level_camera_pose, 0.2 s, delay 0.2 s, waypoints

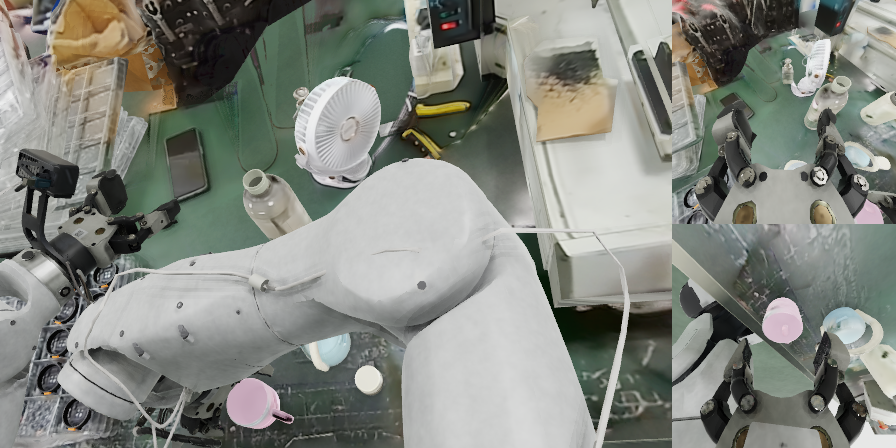R -308 663 125, 0 100 1, 53 -1 85, 92. L -392 508 359, 44 34 83, 88 0 -47, 89. Camera 759, -23 85 47, 97 26 0
R423666281500600501553499585092 L402627340544534583588500453089

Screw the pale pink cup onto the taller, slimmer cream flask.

R423675281500600500552500586077 L402627340545534583577439483088
